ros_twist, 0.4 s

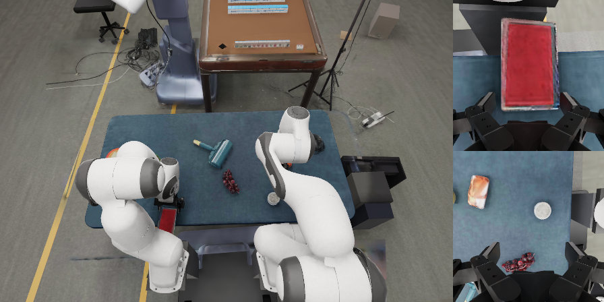R 322 -254 306, -4 2 -100, -100 3 4, 85. L 214 271 20, -38 16 -91, 8 99 14, 85. Camera -154 -42 1238, 50 1 -86, -1 -100 -2

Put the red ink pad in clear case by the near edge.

right_twist: {linear: {x: 0.000, y: 0.000, z: 0.000}, angular: {x: 0.00, y: 0.00, z: 0.00}}
right_gripper: {position: 0.085}
left_twist: {linear: {x: -0.002, y: 0.016, z: -0.008}, angular: {x: -0.16, y: 0.00, z: 0.05}}
left_gripper: {position: 0.085}
